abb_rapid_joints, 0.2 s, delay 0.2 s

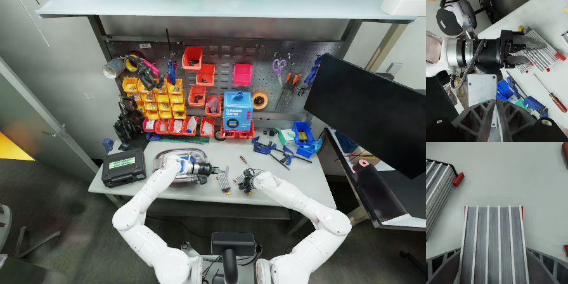R joints 9 -34 -14 -106 108 46 -21, 515 -116 28, 46 32 -83, 56 -83 0, 57. L joints 1 -33 -4 -87 52 -53 19, 491 18 204, 14 -92 -36, 47 38 -80, 2. Camera -93 56 1112, 66 3 -75, 3 -100 0
T_ROB_R: MoveAbsJ [8.9,-33.6,-13.9,-106.0,108.2,45.5,-20.5], vmax, fine, tool0;
T_ROB_R: g_MoveTo 57.0;
T_ROB_L: MoveAbsJ [0.8,-32.6,-4.0,-87.1,51.6,-53.5,19.1], vmax, fine, tool0;
T_ROB_L: g_MoveTo 1.7;

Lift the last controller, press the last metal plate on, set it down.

T_ROB_R: MoveAbsJ [13.6,-25.9,-12.9,-109.8,83.9,42.2,5.7], vmax, fine, tool0;
T_ROB_R: g_MoveTo 15.3;
T_ROB_L: MoveAbsJ [-2.9,-33.4,1.4,-87.1,50.2,-51.8,20.0], vmax, fine, tool0;
T_ROB_L: g_MoveTo 0.0;
